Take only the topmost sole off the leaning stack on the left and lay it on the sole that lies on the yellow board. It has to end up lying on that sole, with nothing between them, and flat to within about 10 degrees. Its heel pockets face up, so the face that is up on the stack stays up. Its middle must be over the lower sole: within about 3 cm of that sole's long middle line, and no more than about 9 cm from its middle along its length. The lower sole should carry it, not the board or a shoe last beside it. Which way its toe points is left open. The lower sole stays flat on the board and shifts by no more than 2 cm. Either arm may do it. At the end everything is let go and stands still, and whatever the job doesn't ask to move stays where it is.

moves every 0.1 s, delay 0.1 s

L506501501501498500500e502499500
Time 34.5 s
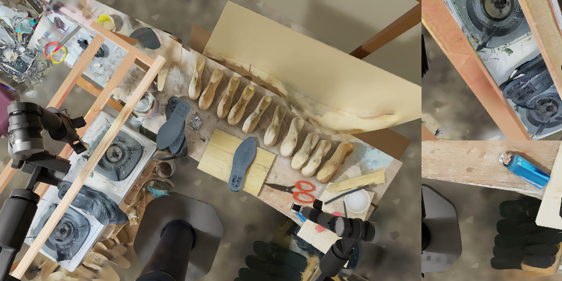C586 R590793197498600495592500461075e593758139 L397742269494599490548494412075e363722251

R503497500 L521505505502494500500e507498501
R503497500 L541509510505489499500e514495502
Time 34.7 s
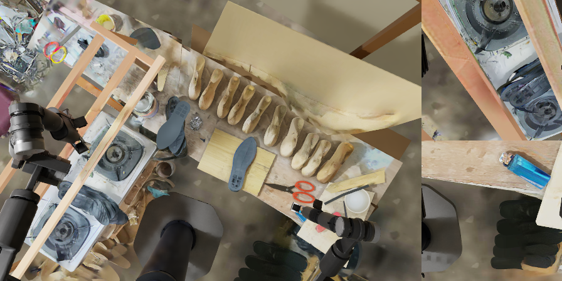C586 R590794197498600495592500461075e593758139 L399743269495599491550494413075e364722251

R502498501 L558511513507485499500e521493502
L570514515509484498500e526490502
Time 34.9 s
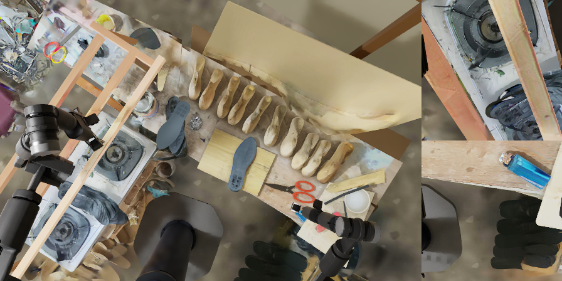C586 R590794197498600495592500461075e593758139 L411745272498600495559497419075e368721251

L577515517512483497500e529489501
L579515518513483495500e530489500
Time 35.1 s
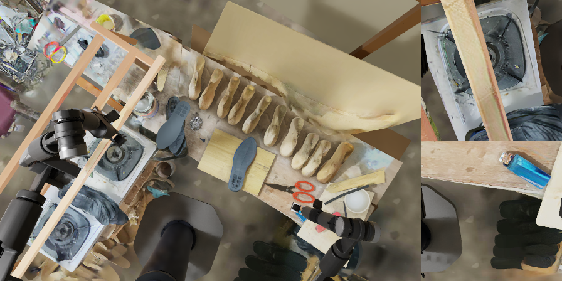C586 R590794197498600495592500461075e593758139 L427748276501600503569501428075e373718252

L577514516514484494500e530488498
L570512514513487494500e528489497
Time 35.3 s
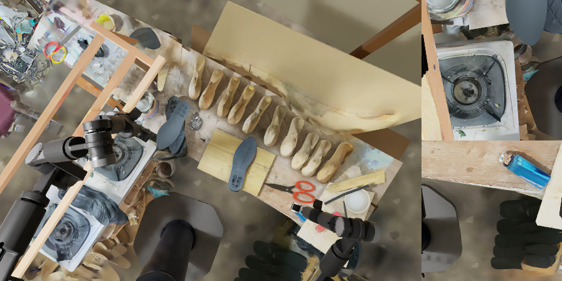C586 R590793197498600495592500461075e593758139 L445750280505599514579504439075e380716251

L559509511512491494500e525490497
L544506507509493495500e518493497
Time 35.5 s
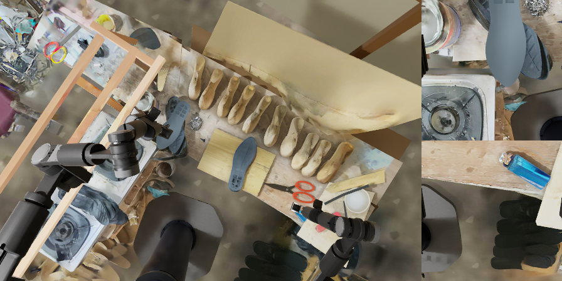C586 R590793197498600495592500461075e593758139 L460752283509597524585505447075e385713251

L525504504505496498500e511495498
L508503501e504499499
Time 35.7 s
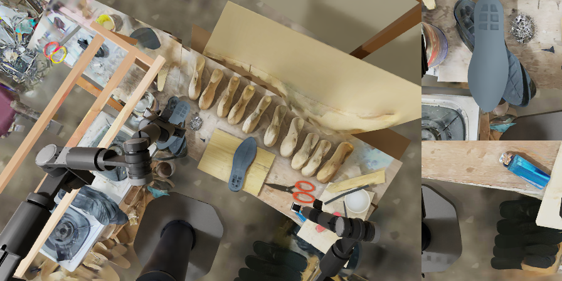C586 R590793197498600495592500461075e593758139 L468753284511595530587505451075e389712250

L499502500
L498501500
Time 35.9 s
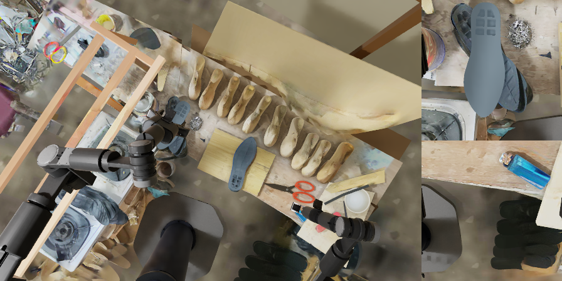C586 R590793197498600495592500461075e593758139 L470753284511595531587505451075e390711250

L498502500
L498502500
L498502500
L498502500
L498501500
L498501501
hold
L500505502e499502500
L505517505498500500500e501506498
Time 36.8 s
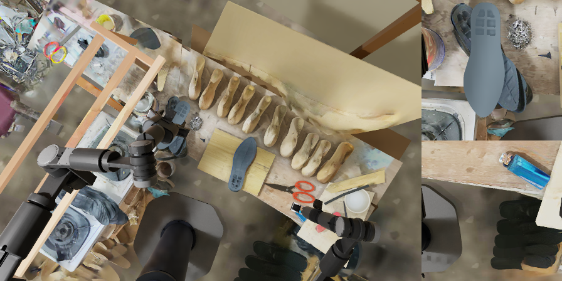C586 R590793197498600495592500461075e593758139 L470753284511594531587505452075e390712250

L508535510496499501500e504510496
L508551515495499501500e506514494
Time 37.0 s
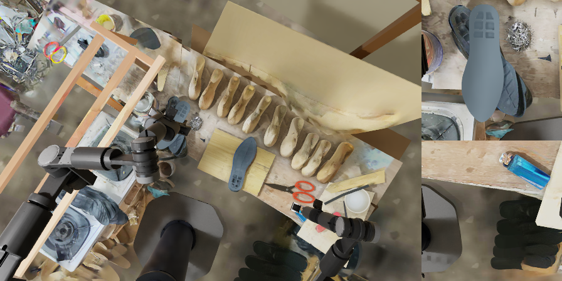C586 R590793197498600495592500461075e593758139 L471758286511595529588505452075e391713250

L507562518494499502500e508517493
L502571519494498503500e510518491
